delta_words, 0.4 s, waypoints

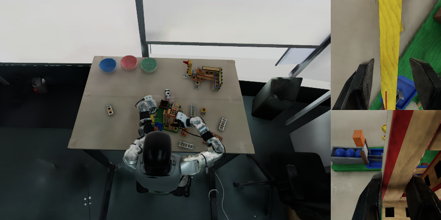R 66 1041 476, -84 50 21, 27 4 96, 25. L -72 1059 565, -6 96 26, 96 -2 28, 41. Camera 1139, 2 88 48, 100 -2 0

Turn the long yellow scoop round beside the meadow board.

R close 25 L left 3 down 45 away 4 cw 1 tipleft 1 open 1
